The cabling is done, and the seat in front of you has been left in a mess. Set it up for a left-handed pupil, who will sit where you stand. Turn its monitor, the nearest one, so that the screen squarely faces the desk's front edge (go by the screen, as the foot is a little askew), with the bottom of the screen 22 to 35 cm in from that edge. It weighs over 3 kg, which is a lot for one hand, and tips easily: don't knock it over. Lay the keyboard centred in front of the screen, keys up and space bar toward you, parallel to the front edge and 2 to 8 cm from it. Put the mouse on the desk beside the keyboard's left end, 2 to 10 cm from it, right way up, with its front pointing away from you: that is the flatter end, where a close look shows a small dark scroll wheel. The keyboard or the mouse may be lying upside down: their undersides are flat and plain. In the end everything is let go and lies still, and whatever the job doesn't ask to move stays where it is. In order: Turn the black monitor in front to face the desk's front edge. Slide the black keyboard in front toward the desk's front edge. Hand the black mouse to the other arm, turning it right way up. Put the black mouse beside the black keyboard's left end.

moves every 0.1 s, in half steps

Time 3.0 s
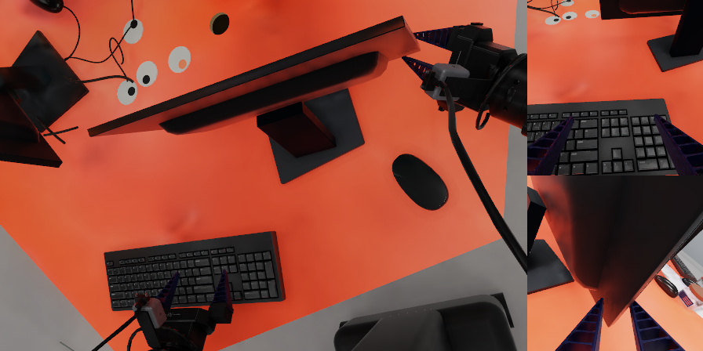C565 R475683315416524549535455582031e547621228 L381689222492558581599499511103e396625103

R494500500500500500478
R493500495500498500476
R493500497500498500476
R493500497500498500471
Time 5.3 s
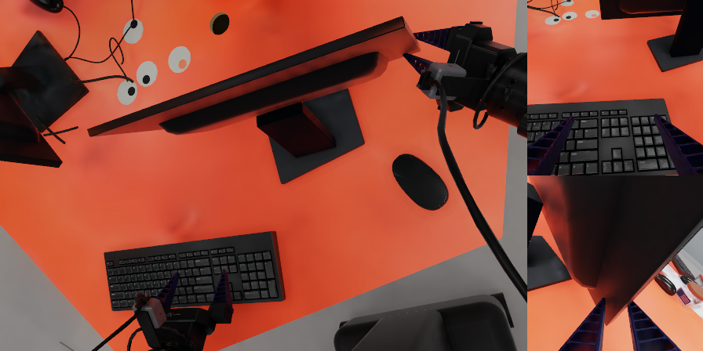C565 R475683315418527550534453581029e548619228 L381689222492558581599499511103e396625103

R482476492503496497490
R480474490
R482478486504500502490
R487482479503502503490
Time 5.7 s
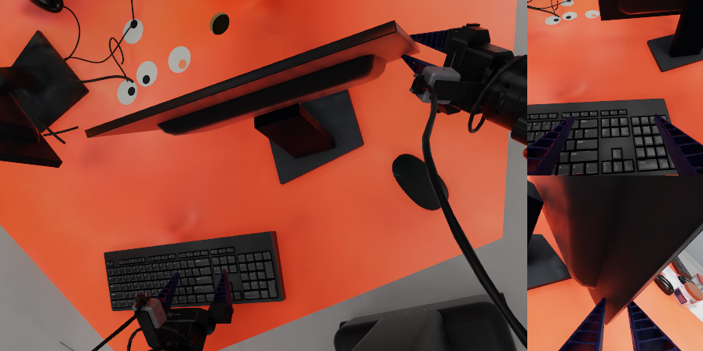C565 R475682313419529552534451580028e551617225 L381689222492558581599499511103e396625103

R489484474501504503490
R490486468501506503490
R490484461502506505490
R487486473502502505490
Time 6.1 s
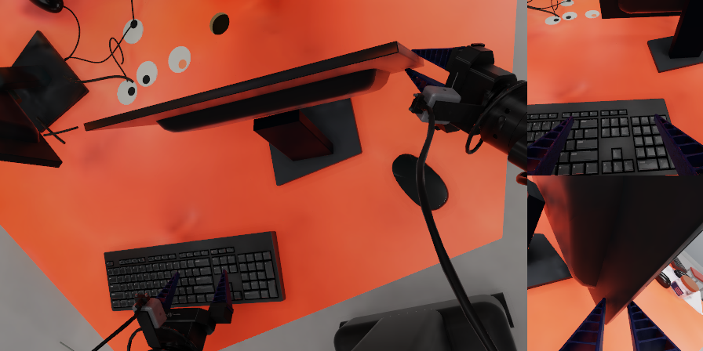C565 R477682308423529556539451578028e555618219 L381689222492558581599499511103e396625103

R483486489
R480484496502496505490
R480484496502496505490
R480484496502496505490
R480484496502496505490
R480484496502496505490
R480484496502496505490
R480484496502496505490
R480484496502496505490
R480484496502496505490
R480484496502496505490
R480484496502496505490
R483484493502498505490
R485486489
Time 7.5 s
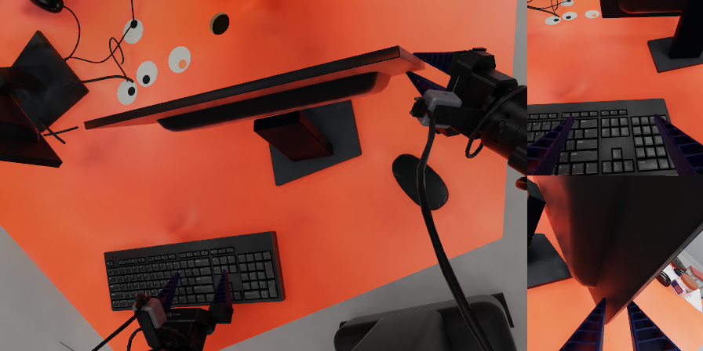C565 R477682307423529557540452578028e556618217 L381689222492558581599499511103e396625103

R488486482503502503490
R490486476503504503490
R492486468503506503490
R492486462503508503490
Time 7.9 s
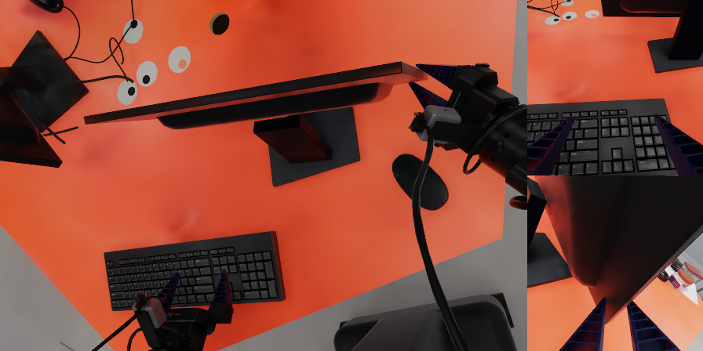C565 R478682302427529561544451575028e557621209 L381689222492558581599499511103e396625103

R489484452502512505490
R487484447502514505490
R484482444502514505490
R481480442503512503490
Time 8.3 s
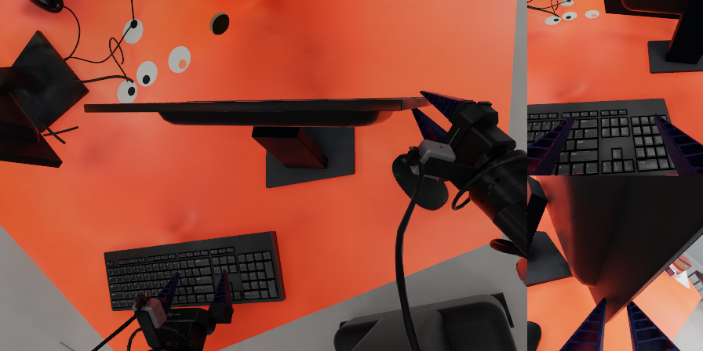C565 R479683291435530570552451570027e556627192 L381689222492558581599499511103e396625103

R479480441503514503490
R477480441504514506490
R474480442504514506490
R474480444502514505490
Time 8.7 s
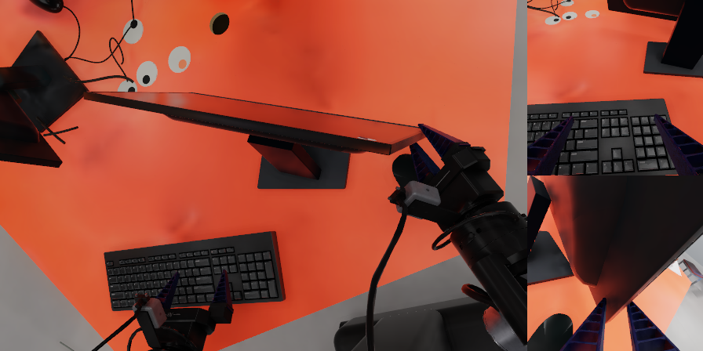C565 R478683279444530577561451563027e547632171 L381689222492558581599499511103e396625103

R472478447502514505490
R471480449505514504490
R472482454505512504490
R473482456502512505490
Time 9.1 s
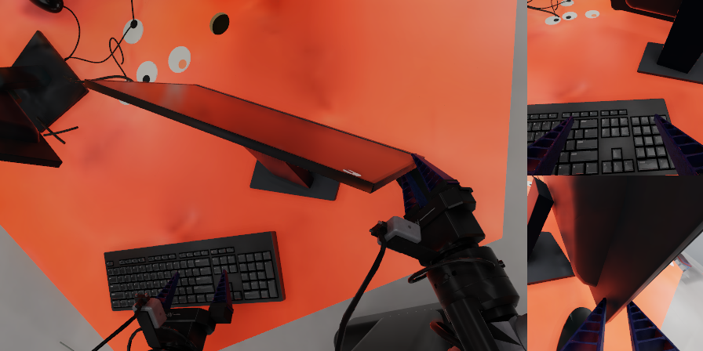C565 R475682269453530583567451555026e534633155 L381689222492558581599499511103e396625103

R473482465502510505490
R474482474505508504490
R479486483505504504490
R483488489504502506490
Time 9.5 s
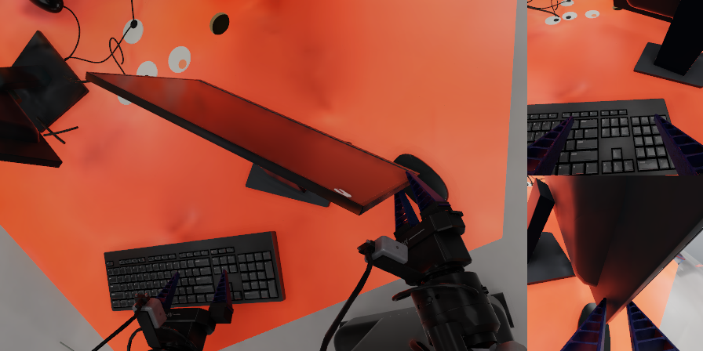C565 R473682263459529586571451551026e525632146 L381689222492558581599499511103e396625103

R487492495504500506490
R490496498506498507490
R491498501506498507490
R491500501504498506490
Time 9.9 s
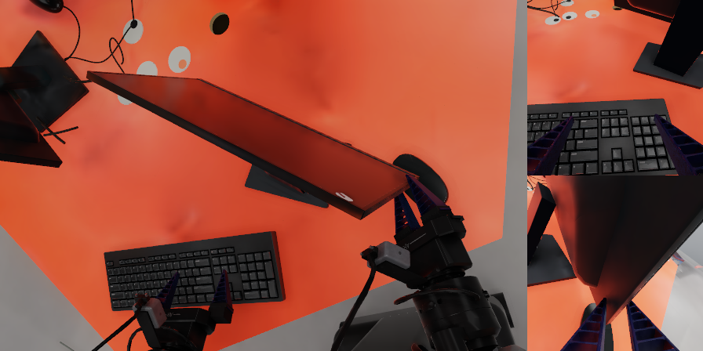C565 R473683263458526587572452550026e524632145 L381689222492558581599499511103e396625103

R491500501502498505508
R494500500
R494500500499498502517
R494498498499500502517
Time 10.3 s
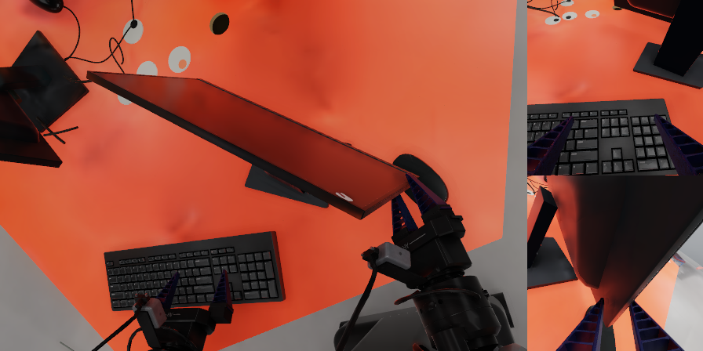C565 R472683263457525587573453550037e525632146 L381689222492558581599499511103e396625103

R498498499500500500518
R500500500500500500510
R501502498496494505508
R501502498494488508500
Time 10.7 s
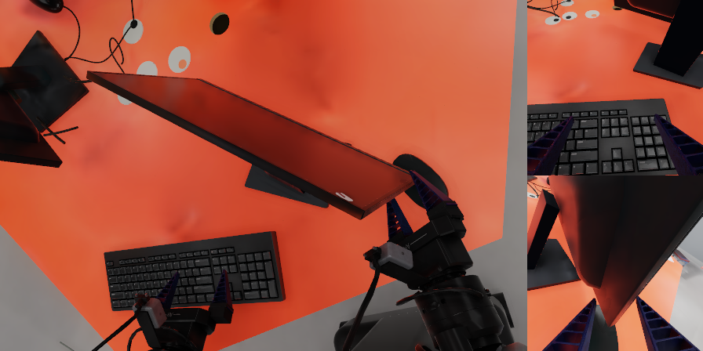C565 R472683262454525585573456553053e530631149 L381689222492558581599499511103e396625103

R500500500492474514505
R500502500488464519500
R501502498486454514500
R497502497485448511500
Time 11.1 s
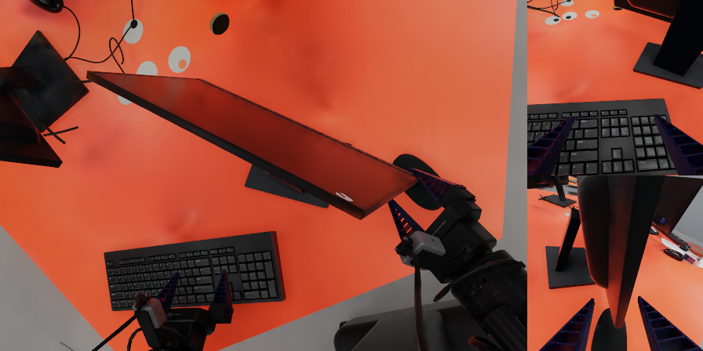C565 R472683261429526565559472575057e553623171 L381689222492558581599499511103e396625103

R498502499486446507500
R498504499486444503500
R500504500487444501500
R499502502487444499500
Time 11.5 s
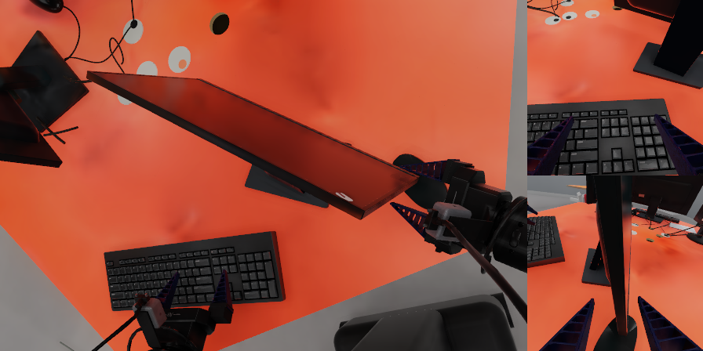C565 R470683260408527528524484596057e563611205 L381689222492558581599499511103e396625103

R498504504487446499500
R497502507488450497500
R496504509489456495500
R494500510491462496500
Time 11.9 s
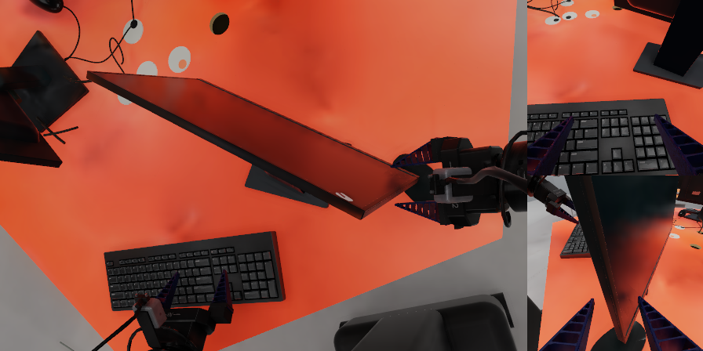C565 R469683260405530491489494599057e556609224 L381689222492558581599499511103e396625103

R495500511494474498500
R496500509496484498500
R499502502498492499500
hold
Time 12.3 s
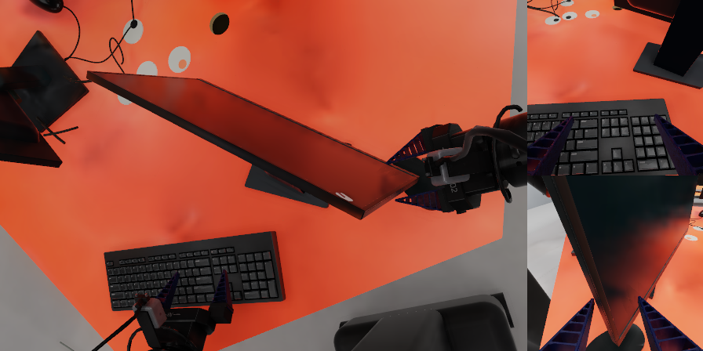C565 R469683261407530481478496598057e551611230 L381689222492558581599499511103e396626104

hold
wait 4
L498510516493508501493
L498520532486516503493
L494532562476530505481
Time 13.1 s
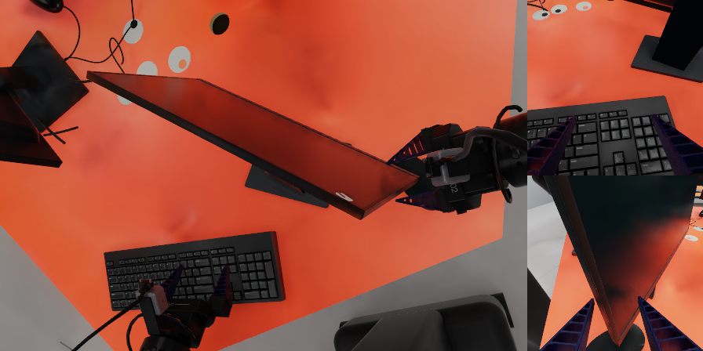C565 R469683261407530480478496598057e551611230 L381693226498566575600500502094e387631111

L491548583465540505484
L485548598464542509477
L484550595464542509484
L491552570468532508486
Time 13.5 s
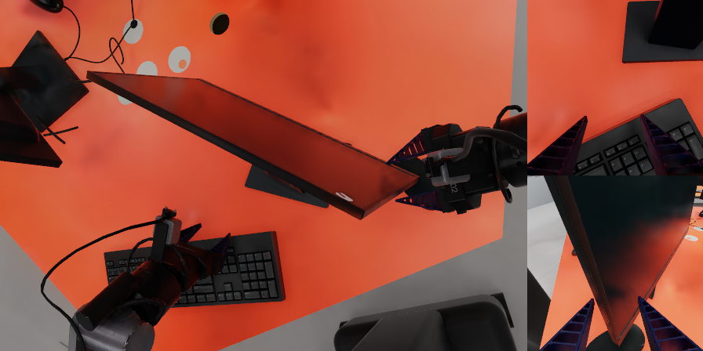C565 R469683261407530480478496597057e551611230 L380704243515584553596501472067e362643141

L487554547473520508493
L500550511479510504500
L498536495487502505500
L505522478492500503500
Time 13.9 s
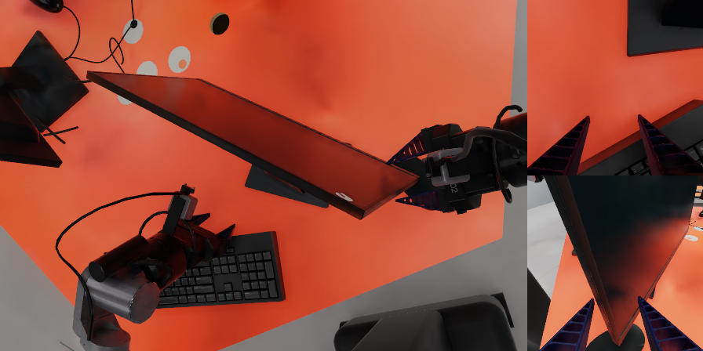C565 R469683261407530480478496597057e551611230 L379713245514590541594501466062e359644154

L506506474
L506500470
L504498474
L502496479
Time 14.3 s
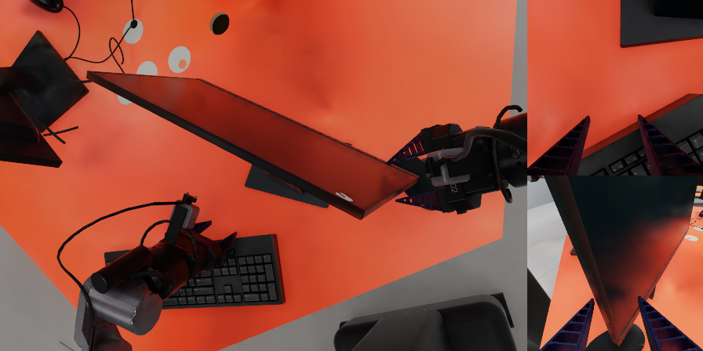C565 R469683261407530480478496597057e551611230 L380712241514590541594501466062e359644150

L500494485
L499478493503500499500
L497462501508500497500
L498462504508500497500
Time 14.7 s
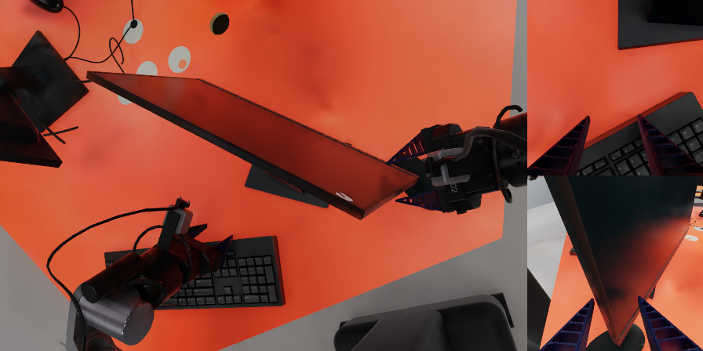C565 R469683261407530480478496597057e551611230 L380707240515589543594501466062e358643148

L498468504508500497500
L499482502
L497494501
hold
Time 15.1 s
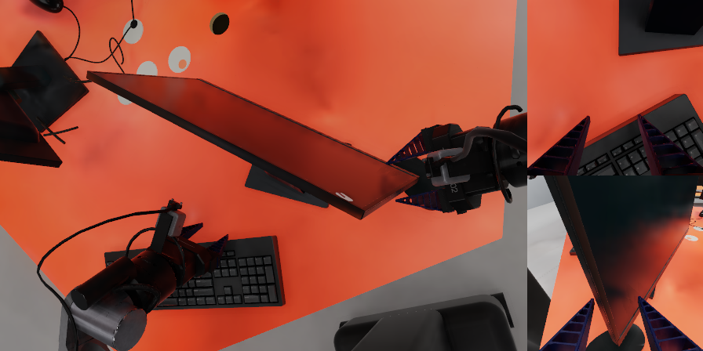C565 R469683261407530480478496597057e551611230 L380704241516588546594500466062e358642146

hold
R499500502500500500495 L503492497
R499498502500498500495 L504486495503500499500
R499498502500498500483 L508474492507500499500
R498498504500500500486 L511466489510498496500
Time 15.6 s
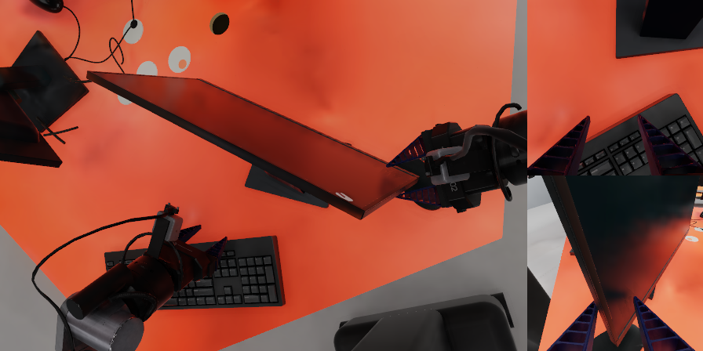C565 R469683261407530480477496597043e551611231 L381700240517586549594500466062e358641143

R499498502500500500472 L515462489513498495500
R499498502500500500478 L518464488516496494500
R498498504500500500468 L518476492516494492500
R498498504500500500468 L518488494517492490500
